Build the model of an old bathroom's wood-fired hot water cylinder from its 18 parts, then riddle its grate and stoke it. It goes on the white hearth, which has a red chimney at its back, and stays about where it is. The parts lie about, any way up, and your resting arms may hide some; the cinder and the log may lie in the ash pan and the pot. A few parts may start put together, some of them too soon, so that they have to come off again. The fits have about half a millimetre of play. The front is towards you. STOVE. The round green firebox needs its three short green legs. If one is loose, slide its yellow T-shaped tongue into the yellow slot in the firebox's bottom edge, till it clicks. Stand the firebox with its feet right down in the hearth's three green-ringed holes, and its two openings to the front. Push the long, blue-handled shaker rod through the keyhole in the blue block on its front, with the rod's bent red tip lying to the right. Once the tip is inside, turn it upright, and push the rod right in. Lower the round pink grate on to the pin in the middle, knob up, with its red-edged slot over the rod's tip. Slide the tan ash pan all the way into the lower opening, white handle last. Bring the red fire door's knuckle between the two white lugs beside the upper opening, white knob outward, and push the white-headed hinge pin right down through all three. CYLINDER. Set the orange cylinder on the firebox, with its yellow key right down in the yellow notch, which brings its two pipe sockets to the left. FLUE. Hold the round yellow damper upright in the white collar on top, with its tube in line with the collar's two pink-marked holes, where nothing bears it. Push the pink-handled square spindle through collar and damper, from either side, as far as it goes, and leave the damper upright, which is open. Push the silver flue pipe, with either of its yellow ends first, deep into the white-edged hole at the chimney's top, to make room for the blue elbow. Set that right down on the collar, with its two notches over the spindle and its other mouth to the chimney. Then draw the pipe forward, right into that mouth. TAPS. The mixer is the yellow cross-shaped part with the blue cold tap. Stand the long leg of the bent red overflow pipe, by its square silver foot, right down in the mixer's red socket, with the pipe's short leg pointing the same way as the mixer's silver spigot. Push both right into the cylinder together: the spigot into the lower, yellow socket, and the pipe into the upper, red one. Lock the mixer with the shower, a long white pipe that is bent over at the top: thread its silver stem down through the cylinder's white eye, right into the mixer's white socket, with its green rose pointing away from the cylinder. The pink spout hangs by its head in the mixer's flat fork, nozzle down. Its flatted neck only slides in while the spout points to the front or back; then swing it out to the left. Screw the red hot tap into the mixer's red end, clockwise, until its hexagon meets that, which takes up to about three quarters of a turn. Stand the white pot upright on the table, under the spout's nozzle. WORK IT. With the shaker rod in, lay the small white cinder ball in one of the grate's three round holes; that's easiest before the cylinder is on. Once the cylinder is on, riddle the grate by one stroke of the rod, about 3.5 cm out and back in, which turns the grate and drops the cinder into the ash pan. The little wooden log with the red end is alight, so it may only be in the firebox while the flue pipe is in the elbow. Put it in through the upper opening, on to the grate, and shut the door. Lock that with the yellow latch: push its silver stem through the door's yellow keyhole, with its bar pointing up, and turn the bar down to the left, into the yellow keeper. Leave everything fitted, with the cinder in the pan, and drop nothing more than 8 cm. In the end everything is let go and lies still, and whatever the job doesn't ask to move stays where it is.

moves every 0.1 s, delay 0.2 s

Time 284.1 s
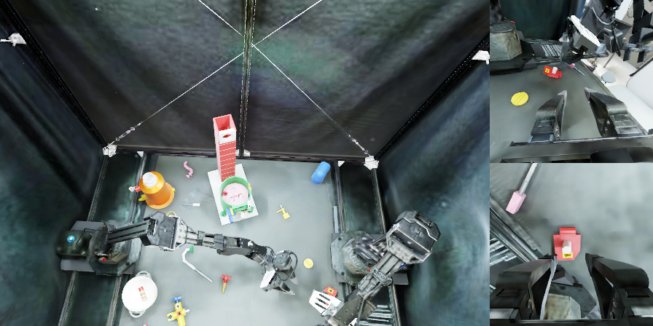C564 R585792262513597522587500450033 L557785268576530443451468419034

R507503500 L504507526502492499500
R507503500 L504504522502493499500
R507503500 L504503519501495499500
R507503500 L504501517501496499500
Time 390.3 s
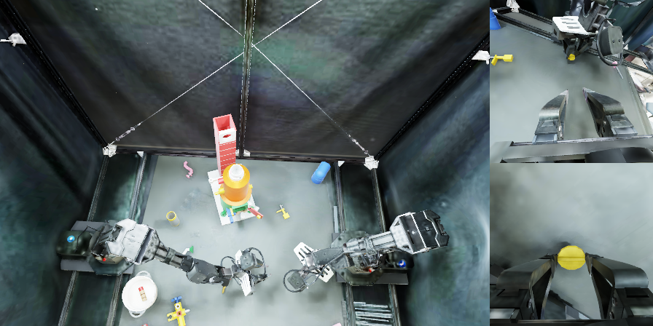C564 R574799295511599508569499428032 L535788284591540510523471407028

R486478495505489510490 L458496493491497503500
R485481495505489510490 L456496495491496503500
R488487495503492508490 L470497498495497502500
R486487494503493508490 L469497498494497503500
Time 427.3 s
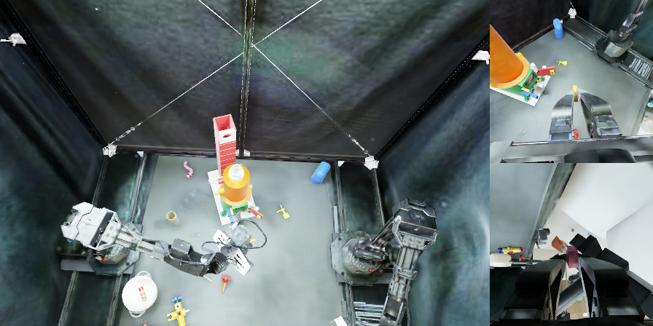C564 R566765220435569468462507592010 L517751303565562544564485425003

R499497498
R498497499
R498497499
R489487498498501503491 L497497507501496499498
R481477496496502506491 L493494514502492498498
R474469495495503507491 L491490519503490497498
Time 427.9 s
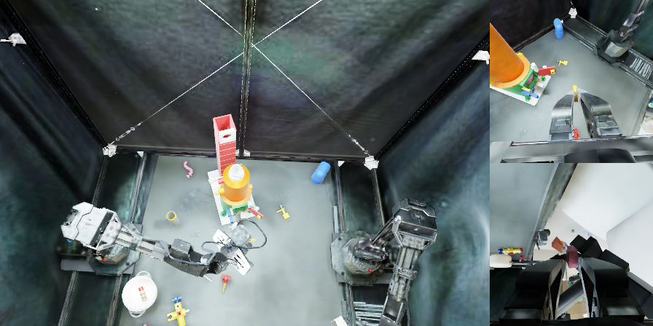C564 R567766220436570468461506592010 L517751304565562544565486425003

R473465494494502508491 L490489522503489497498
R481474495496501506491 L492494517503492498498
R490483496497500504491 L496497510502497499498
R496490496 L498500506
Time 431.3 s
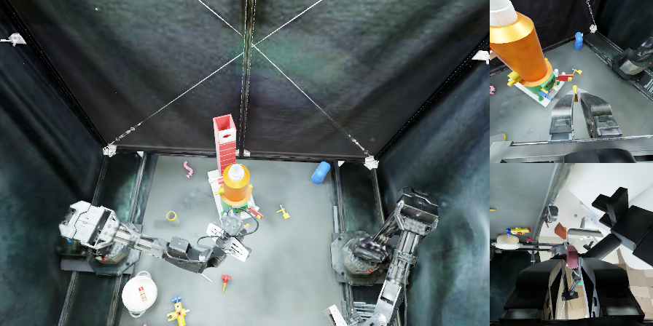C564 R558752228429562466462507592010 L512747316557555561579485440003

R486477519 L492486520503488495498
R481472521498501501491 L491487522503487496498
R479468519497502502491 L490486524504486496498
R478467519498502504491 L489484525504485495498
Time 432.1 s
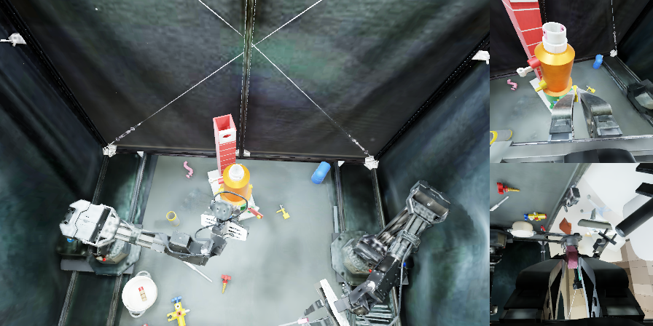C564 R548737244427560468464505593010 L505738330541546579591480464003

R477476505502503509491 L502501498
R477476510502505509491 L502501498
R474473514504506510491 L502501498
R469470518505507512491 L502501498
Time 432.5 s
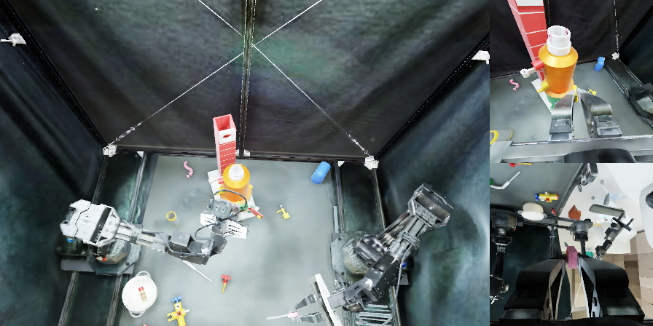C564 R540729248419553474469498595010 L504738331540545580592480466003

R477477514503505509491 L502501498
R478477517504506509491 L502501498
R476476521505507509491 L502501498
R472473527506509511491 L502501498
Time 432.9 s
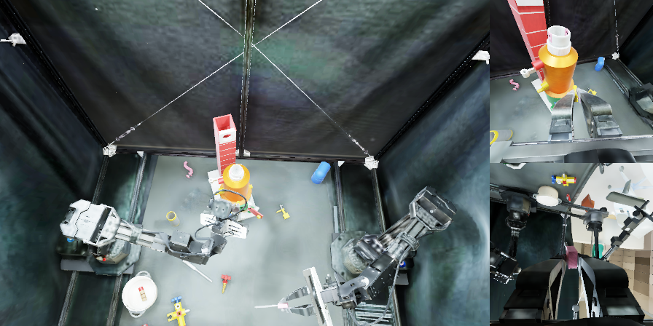C564 R532723254413546483476490597010 L504738331540545580592480466003

R480479520504507508491 L502501498
R482481521505507507491 L501499499
R481479526506508508491 L502500498
R477476533507509510491 L501500498
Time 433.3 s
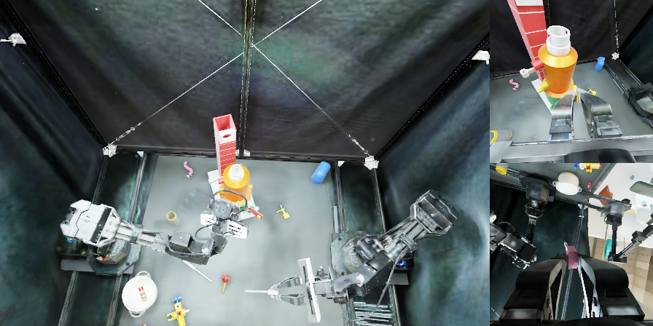C564 R525718262408539494486481597010 L504738331540545580592480466003

R483481524505507507491 L501500499
R485482525505507507491
R485481529507508507491 L501500498
R483478538508510508491 L501501498
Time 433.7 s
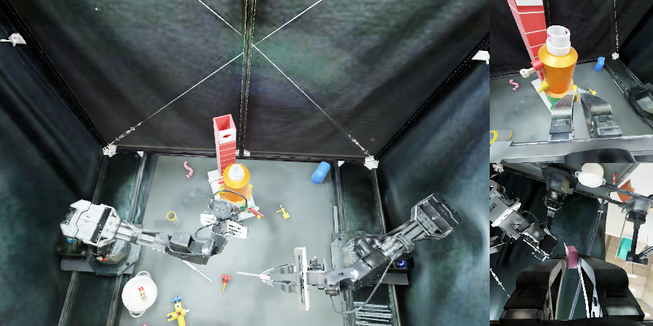C564 R520713272405532505497474596010 L504738331540545580592480466003

R487483527506507506491
R489482527506507506491
R489483532507508506491
R488481540509510506491
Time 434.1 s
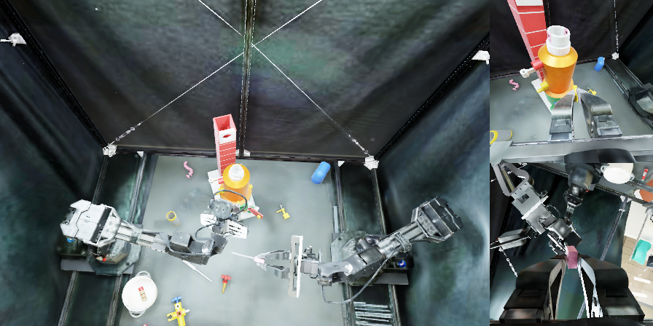C564 R516710282405526517507466594010 L504738331540545580592480466003

R491483529507507505491
R493487529507507504491
R494487534509508504491
R495488542510510504491
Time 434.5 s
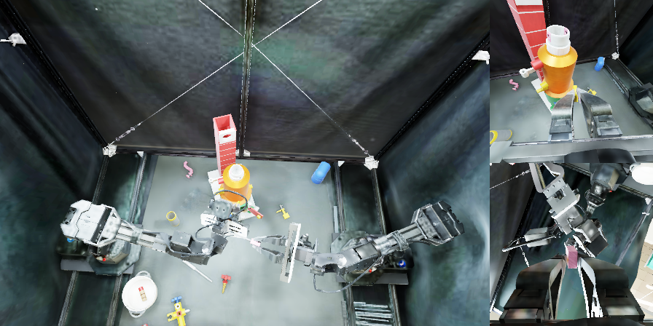C564 R513707293406521528517459590010 L504738331540545580592480466003

R496491530508507503491
R498492529508507502491
R499492537510509502491 L501500498
R500491549511512502491 L501500498
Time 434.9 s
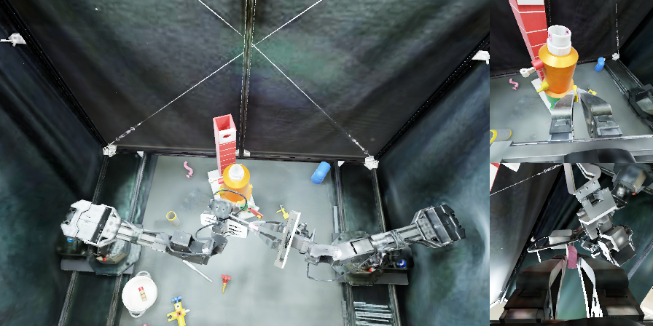C564 R512704304409514538527452583010 L504738332539545580592479467003

R500494540509510501491 L502500494501503502498
R502495545510511501492 L504502490501504503498
R504495553511513500492 L505502486501505503498
R506493562513516500492 L506503485502506503498
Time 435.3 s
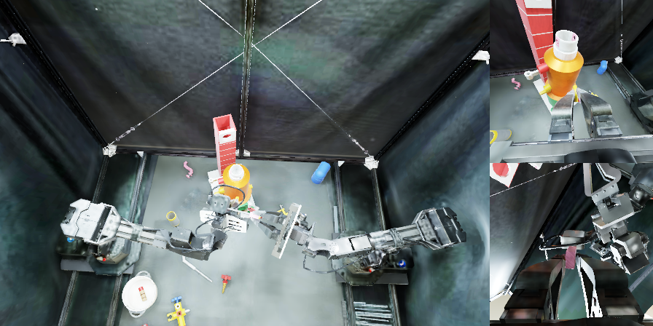C564 R512702312411509544532445577009 L503737335536545581593477471003

R505495553509514500491 L508505481502507504498
R507498550510513499491 L508506480502508504498
R508498539511510498491 L503502491501503501498
R509497539512510498491
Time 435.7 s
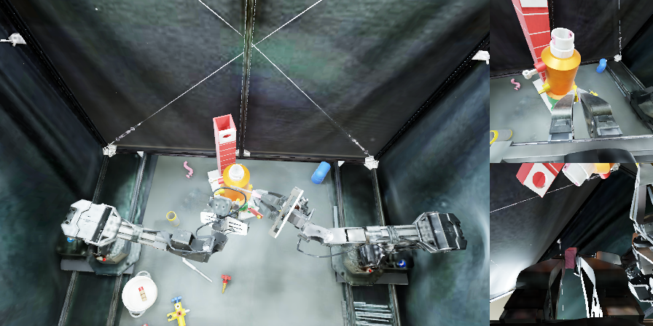C564 R514701327417504556542438567010 L504738333538545581593479469003

R512498542513510497491 L499500502
R513498542513509496491 L498500503
R513499539513509495491 L498500503
R515501538513509494491 L499500502
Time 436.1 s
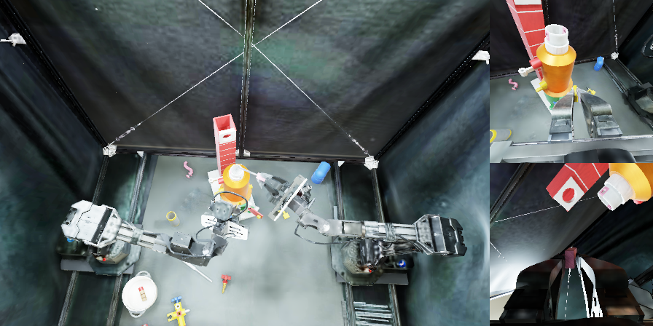C564 R518701342425498566548429551010 L505738330540545580592480465003

R517503538514509493491 L498500503
R516504534513507493491 L499500503
R517506532513507491491 L499500503
R518510533514507488491 L498500503
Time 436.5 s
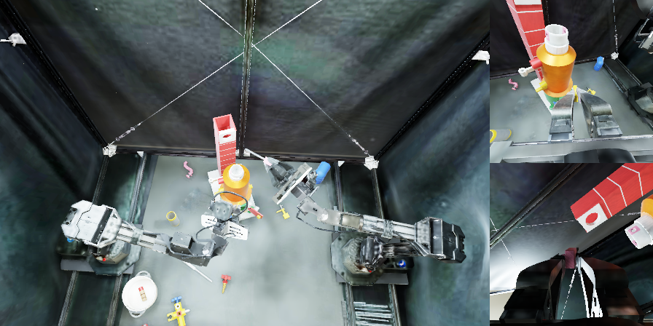C564 R524702355432493573547419536009 L505738330540545580592480465003

R514508525511505490491 L498500503
R514512522512503488491 L498500503
R513517520513502485491 L499501503
R511523516514500482491 L498500503
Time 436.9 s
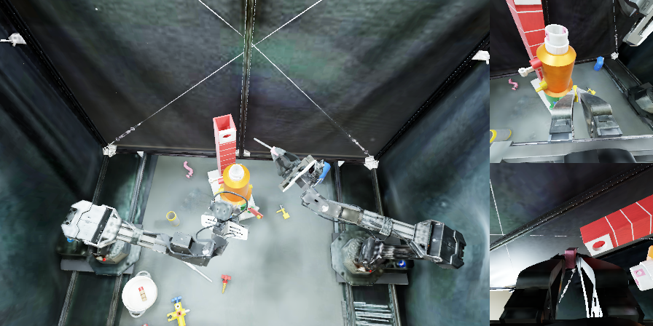C564 R530706365436491576539410522009 L505738330540545580592480465003

R507526509513497481491 L498500503
R499527498511494482491 L498500502
R495525492509493484491 L499500502
R494519490507493487491 L499500502
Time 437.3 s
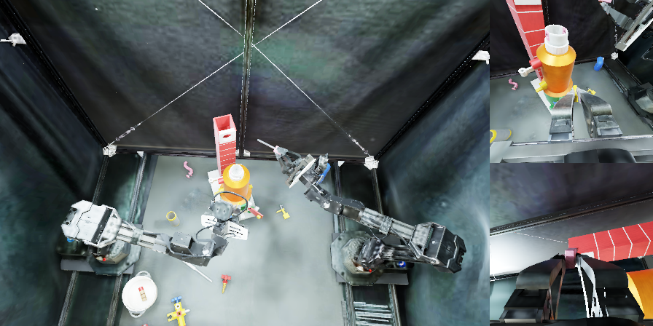C564 R533714369433494574519402509009 L505738330540545580592480465003

R496512494505496492491 L498500502
R495505496504497495491 L498500502
R492502496503498497491 L499500502
R491501495503498497491 L499500502
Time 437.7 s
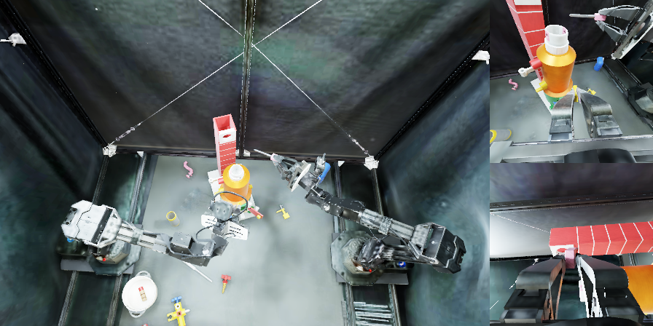C564 R531721366427499569505400504009 L505738330540545580592480465003

R490499494503498498491 L498501502
R490497494503498499491
R491495494504498499491
R491494495504498499491
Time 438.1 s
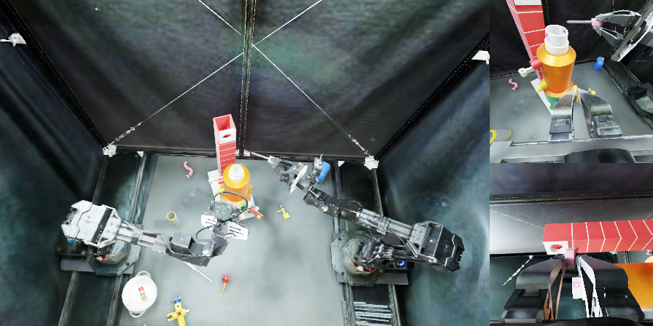C564 R529724365426501567502400504009 L505738330540545580592480465003

R494494497503498500491
R497493499
R498492500
R499493500
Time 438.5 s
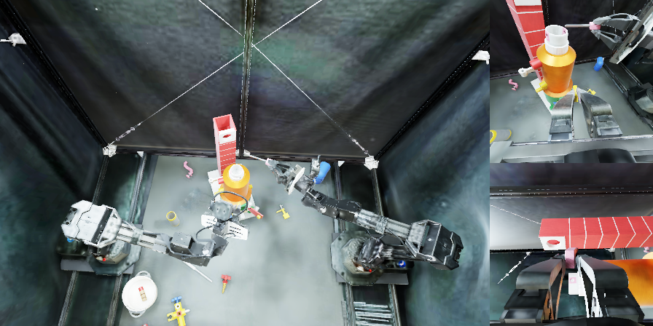C564 R527725364425502566500400503009 L505738330540545580592480465003

R499494501
R499494500
R499493500
R499494501
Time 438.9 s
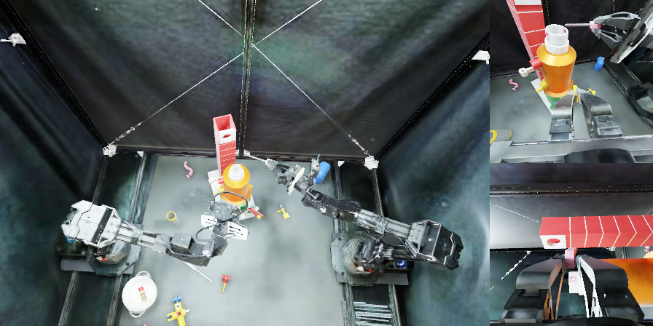C564 R527724363424502565500400502009 L505738330540545580592480465003

R499494501
R499493500
R499494501
R499493500
R499494500
R499493501
R499493500
R500493501
R508485511497505506491
R516478522493510511491
R522474529491514514491
R525475531492515515491
R527477530493516515491
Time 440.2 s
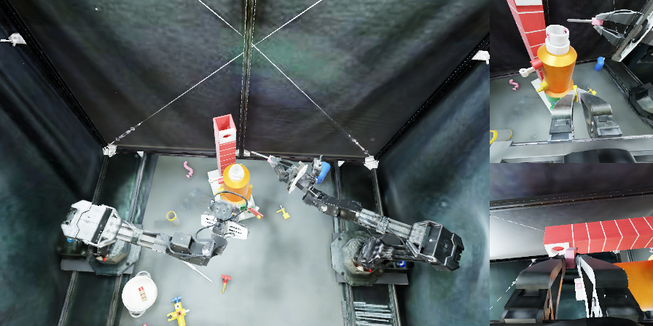C564 R530722367429501570508401510009 L505738331540545580592480466003

R529480529493516515491
R530483528492516515491
R532484527493516515491
R532487525492516514491
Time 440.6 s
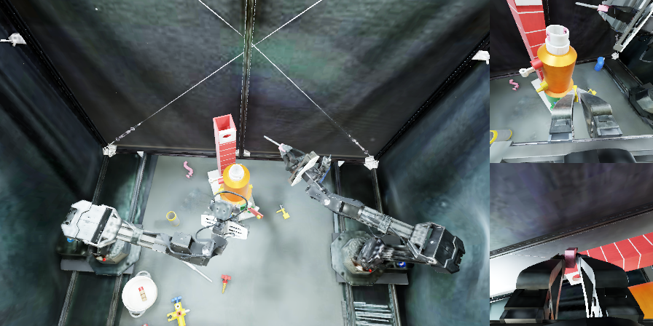C564 R540718376443500582527406518009 L505738331540545580592480466003

R533488523492516514491
R533492521492516514491
R533495520492516513491
R533498517491516513492
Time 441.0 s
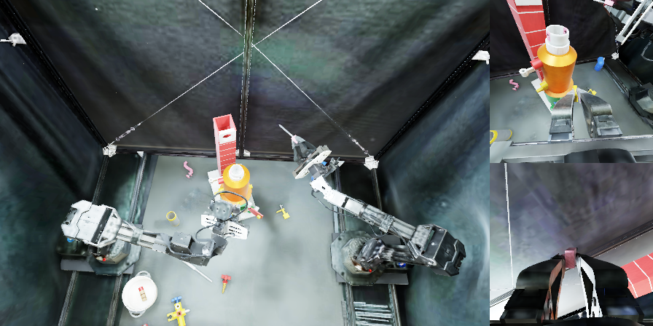C564 R551717384459502591547414523009 L505738331540545580592480466003

R533499515491516513492
R533501513490516513492
R532504512490516512492
R531506509490516512492
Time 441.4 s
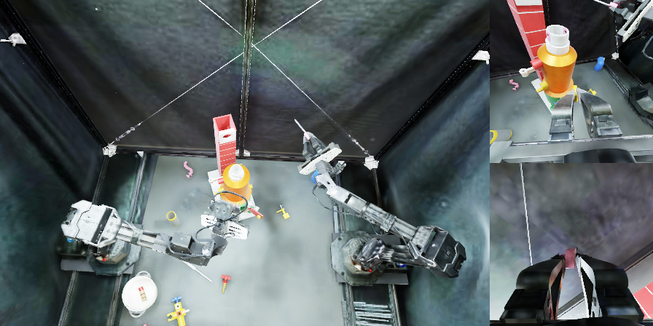C564 R562720389477509597564426522009 L505738331540545580592480466003

R530507507490515512492
R528510504489515512492
R528511503489515512492
R525514501488514512492
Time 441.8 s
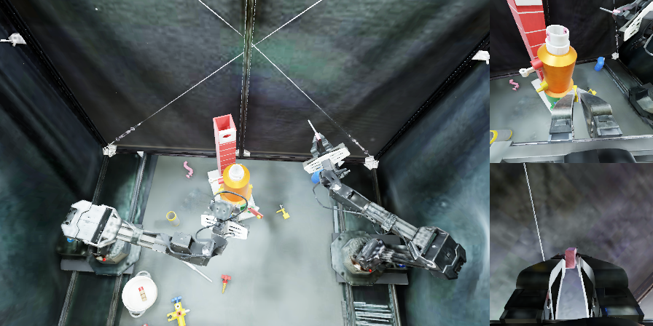C564 R573725391493521597578440519009 L505738331540545580592480466003

R524515499488514512492
R522517496487514511492
R520518494487514511492
R517518492486513511492
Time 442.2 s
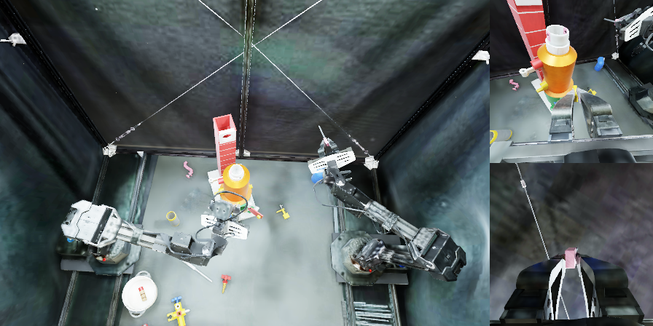C564 R582733391506537593589455512009 L505738331540545580592480466003

R515519490486513511492
R512521488486513511492
R510522487485513510492
R507522485484512511492
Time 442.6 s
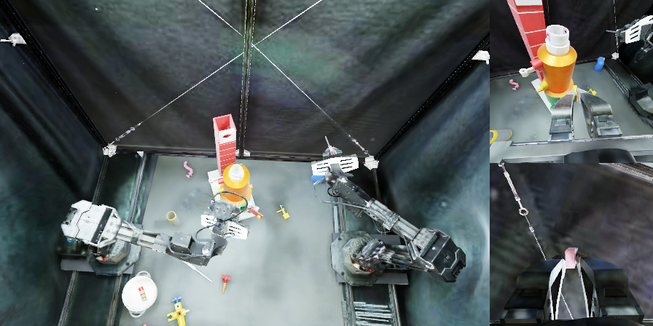C564 R588742386514554583595469504009 L505738331540545580592480466003

R505521484484512511492
R502521482484511511492
R499521480484511511492
R496520478484511511492
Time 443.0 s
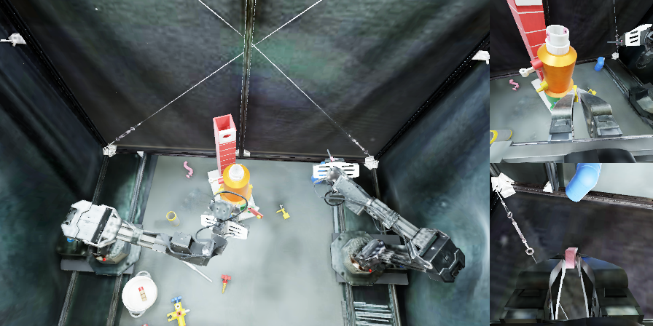C564 R591751380517571568598482494009 L505738331540545580592480466003

R494518478483510511492
R492517477483510511492
R490515477483510511492
R487514475482509511492
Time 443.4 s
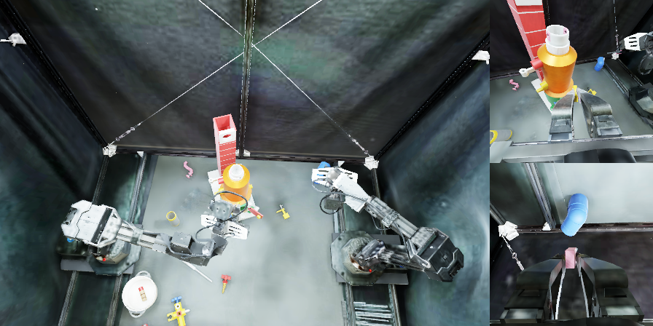C564 R590759371515586549598493484009 L505738331540545580592480466003

R485512474482509511492
R483510474482508511492
R481508474482508512492
R479505474482508512492
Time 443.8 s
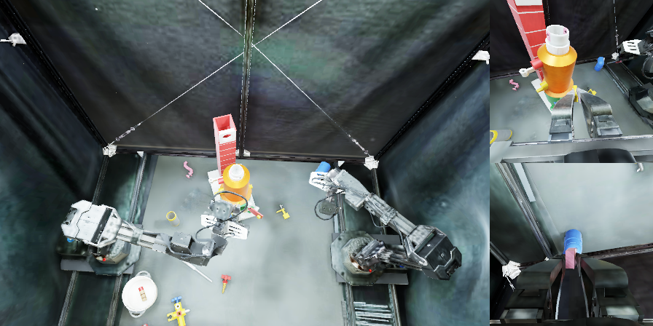C564 R586766361507596528596500473009 L505738331540545580592480466003

R478504474482508512492
R476501475482507512492
R475499476482507513492
R473495477481506513492
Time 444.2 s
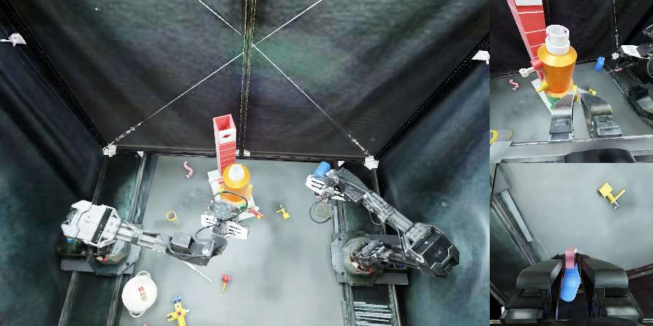C564 R579769351496600506593506463009 L505738331540545580592480466003

R472494477481506513492
R471490479482506513492
R470488480482506513492
R469485482482506514492
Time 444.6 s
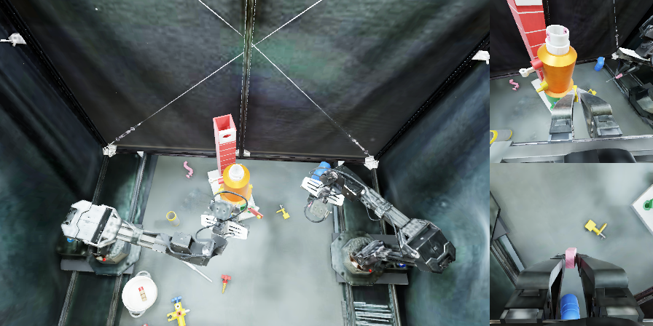C564 R570769341481597484588510454009 L505738331540545580592480466003

R469483484482506515492
R469480486482506515492
R469478489482506515492
R470476492482506515492
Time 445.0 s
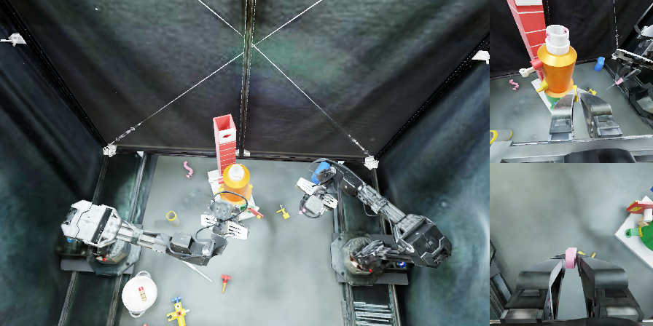C564 R561765334465587465583511446009 L505738331540545580592480466003

R470475493482505516492
R471473496483505516492
R470471499483506516492
R471468503483506517492
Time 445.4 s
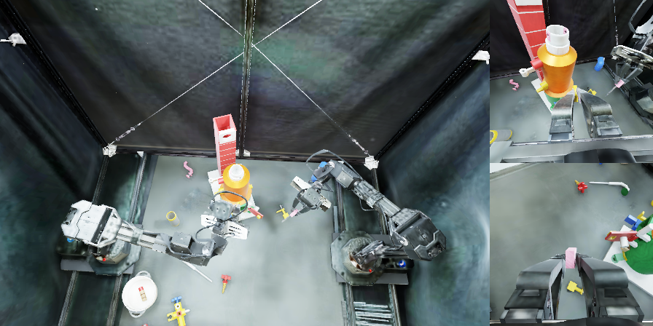C564 R551759330449570450577512438009 L505738331540545580592480466003

R473468506483506517492
R474467510484507517492
R475467513484507517492
R477466516485507518492
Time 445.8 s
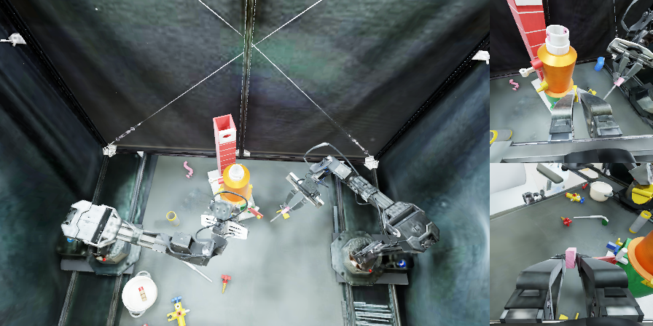C564 R542750330435548442571511430009 L505738331540545580592480466003

R479466520485507518492
R481466524486508518492
R483467526486508518492
R486467530486509519492
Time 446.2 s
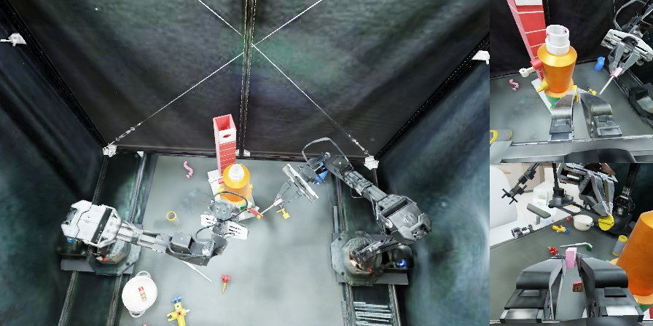C564 R535741335423524440563509423009 L505738331540545580592480466003

R488469533486509519492
R491470537487510519492
R493472538489510518492
R496479528493507513492
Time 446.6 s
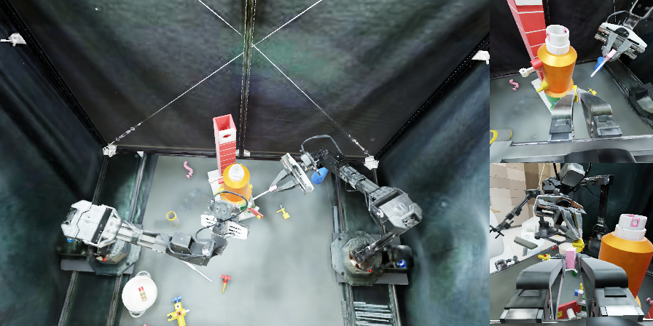C564 R530732345415497447553505415009 L505738331540545580592480466003

R499482525495506511492
R500484524495506511492
R501486524495506511492
R501486521497506510492
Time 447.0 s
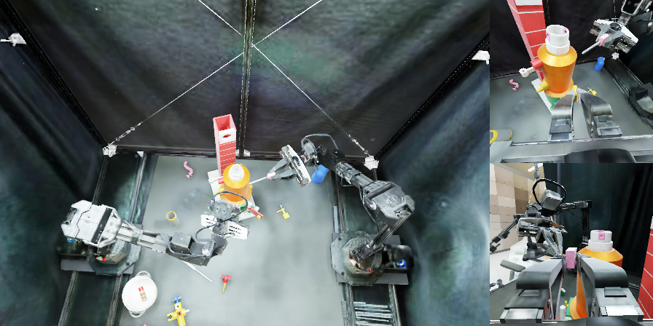C564 R528728354413480455546502411009 L505738331540545580592480466003

R501487515499505507492
R498488512499504506492
R496489510500503506492
R495490509500503506492
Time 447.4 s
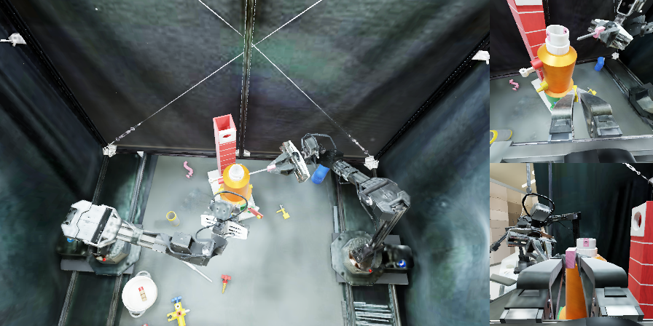C564 R528726359413470461541501409009 L505738331540545580592480466003

R494490507500502505492
R493490505500502505492
R495491504500502504492
R497490501501501503492
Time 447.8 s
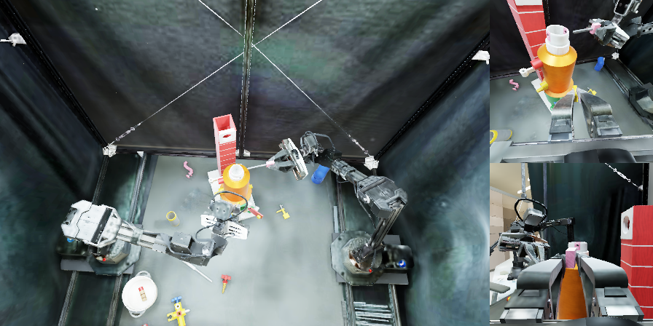C564 R527725363413466465538500407009 L505738331540545580592480466003

R500491500
R501491500
R500491499
R500491499
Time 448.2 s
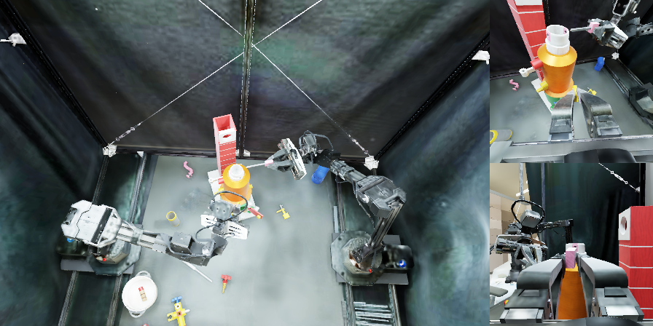C564 R526725363413465466537499407009 L505738331540545580592480466003

R500491499
R500491499
R500491499
R500491499
R500491499
R500492499
R500492499
R500492499
R500493499
R500495499
R500496499
R500497499
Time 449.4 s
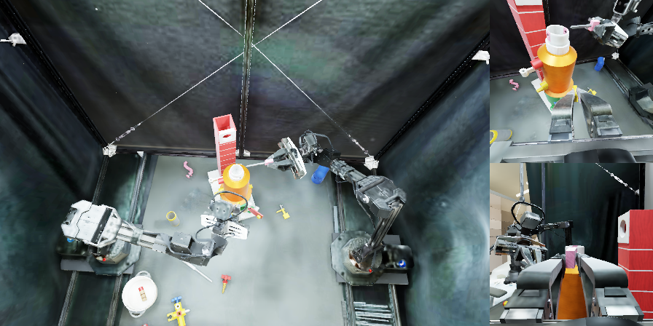C564 R526724364413464466537500407009 L505738331540545580592480466003

R500497498
R500497499
R500497499
R500497499
R500496499
R500497499
R500498499
R500497499
R500498498
R500498499
hold
R500498499
hold
hold
hold
R500498499
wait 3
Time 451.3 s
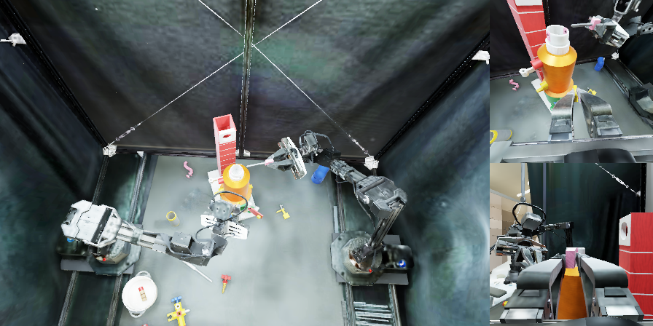C564 R526723363414464465537501407009 L505738331540545580592480466003

R498500499501499498492
R495499499502498496492
R494503497502496496492
R495506497501495496492
R498505499501497497492
R500505501
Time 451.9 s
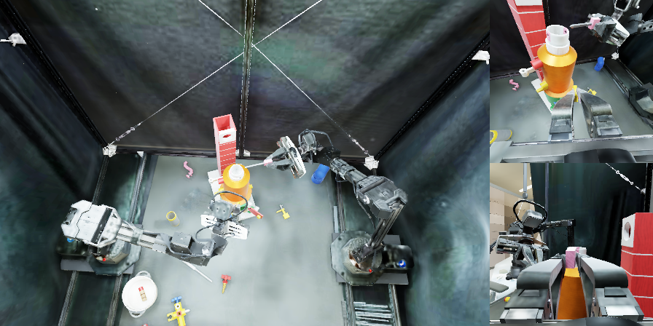C564 R525722362414467462539503408009 L505738331540545580592480466003

R500504502
R500503502
R500504502
R500504502
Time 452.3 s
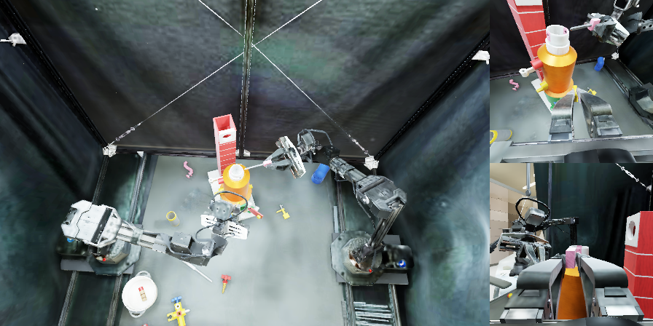C564 R525722362414469460541504409009 L505738331540545580592480466003

R500503501
R500504502
R500504502
R500504502
R500504502
R500503502
R500504502
R500504502
R500504502
R500503502
R500503501
R500503501
R500503501
R500502502498501499492
R499501502
R499502502
R500504502497501500492
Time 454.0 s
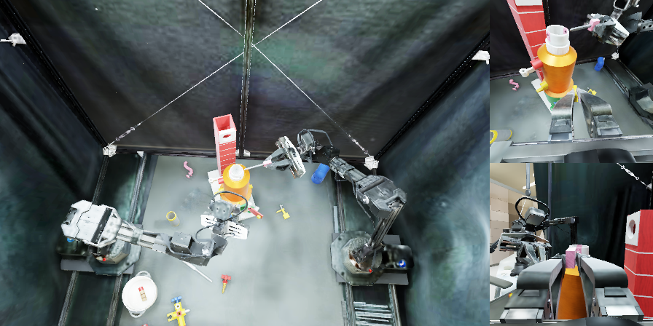C564 R524723362414469460541503409009 L505738331540545580592480466003

R500503501
R500502501499500499492
hold
hold
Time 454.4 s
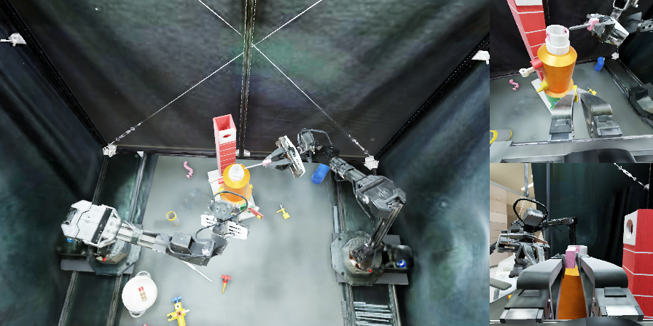C564 R524723362413469461540502409009 L505738331540545580592480466003

hold
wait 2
L500481503499507503498
L501461506498515505498
L501447512497519505498
